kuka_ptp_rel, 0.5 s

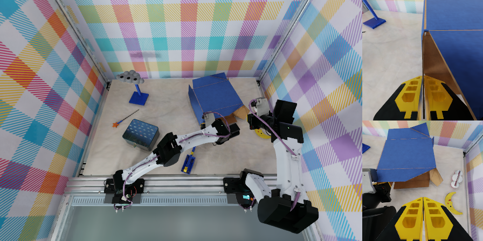R joints -15 56 56 -47 -22 -22, 278 -324 225, 71 18 -68, 24 -97 0, 0. L joints -67 153 144 -79 -54 -85, 316 -121 79, 76 28 -59, 33 -94 -4, 3. Camera -109 0 850, 51 1 -86, 0 -100 -2

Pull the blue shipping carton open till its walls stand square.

L: PTP_REL {A1 -0.13, A2 -0.38, A3 -0.69, A4 0.47, A5 0.08, A6 0.48}
L: GRIP(16.8)
